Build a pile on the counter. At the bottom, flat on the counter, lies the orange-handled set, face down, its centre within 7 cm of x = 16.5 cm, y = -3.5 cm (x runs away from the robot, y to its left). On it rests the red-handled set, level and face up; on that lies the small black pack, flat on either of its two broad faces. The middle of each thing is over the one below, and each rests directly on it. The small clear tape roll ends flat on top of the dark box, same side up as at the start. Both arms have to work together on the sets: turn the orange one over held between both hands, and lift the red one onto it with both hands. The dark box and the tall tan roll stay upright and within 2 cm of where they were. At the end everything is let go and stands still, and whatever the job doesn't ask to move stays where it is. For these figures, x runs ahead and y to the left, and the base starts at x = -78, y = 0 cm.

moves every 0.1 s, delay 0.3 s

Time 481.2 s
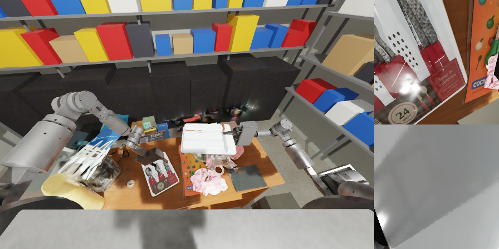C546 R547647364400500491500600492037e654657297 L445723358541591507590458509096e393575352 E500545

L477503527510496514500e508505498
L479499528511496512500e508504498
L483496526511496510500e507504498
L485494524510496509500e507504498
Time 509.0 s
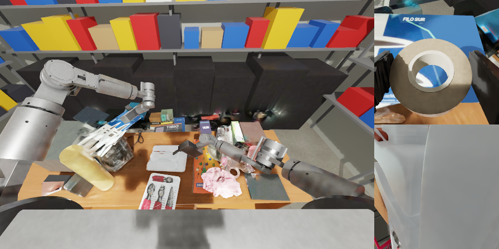C547 R481725374425566499566575502097e590649319 L397649409430558541551500586054e397551350 E500545

R511487500e515507497
R510470500e520507499
R509464502
R510465501
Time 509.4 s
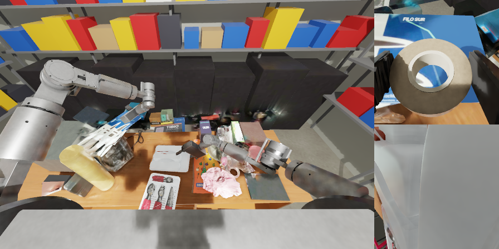C547 R486723374426567498567574502097e597652320 L397649409430558541551500586054e397551350 E500545

R506481501
R502496501
hold
hold
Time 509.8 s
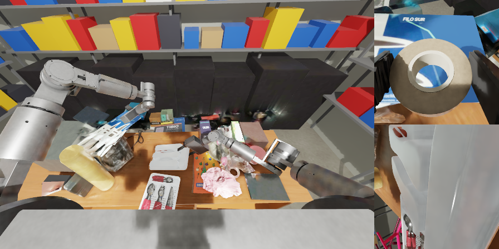C547 R490710374425567499567575501097e604654320 L397649409430558541551500586054e397551350 E500545

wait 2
Re500501500
R500502498499501499500e500501499
R500503494497502499500e500502498
R500503490496502499500e500503497
R500504488495503498500e500503496
R500504487493504497500e499504496
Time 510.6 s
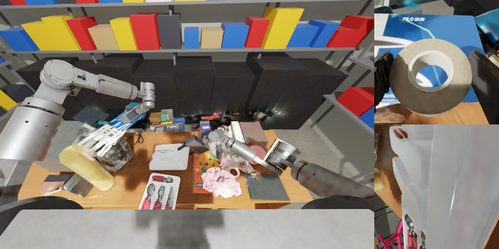C547 R490710373426567499567574499097e605654320 L397649409430558541551500586054e397551350 E500545

R500505484492505497500e499504495
R500505482492505496500e500506493
R501505480491506496500e500506493
R501504479491508496500e501507492
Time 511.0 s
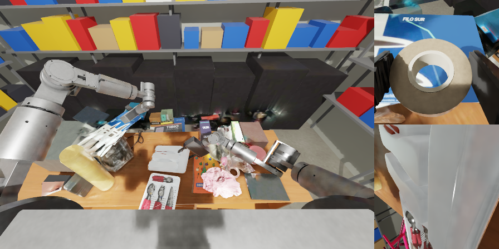C547 R490712368428570496569571487097e605656318 L397649409430558541551500586054e397551350 E500545

R502506478490508495500e501507491
R503506478490509494500e500507491
R503504478490510494500e500507490
R503504477490511495500e501508489
